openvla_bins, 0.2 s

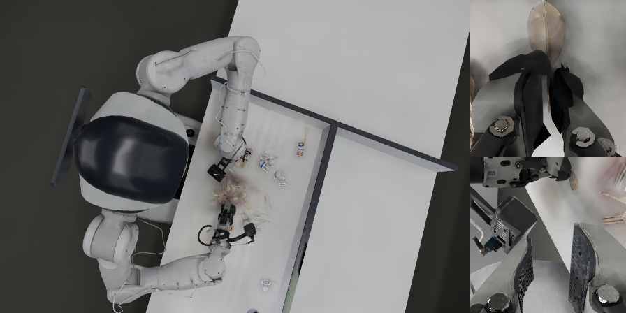R -22 184 1331, 21 -86 47, 9 50 86, 21. L -24 -7 1458, -4 14 99, -79 -61 6, 1. Camera 1462, 0 -10 -100

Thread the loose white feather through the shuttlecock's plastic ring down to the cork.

128 128 128 128 128 128 44 128 127 123 128 128 128 0
